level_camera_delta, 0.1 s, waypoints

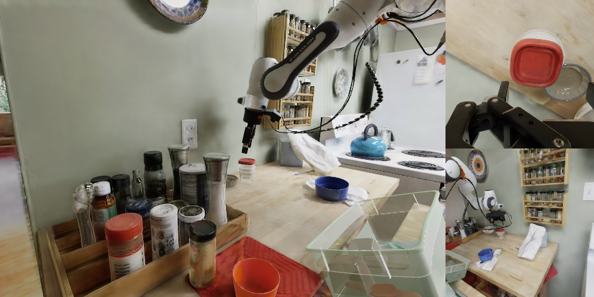R 96 175 851, -16 98 11, -26 7 -96, 85. Camera 310, 0 19 98, 100 -1 0

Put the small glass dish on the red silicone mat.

R484494461515489489460
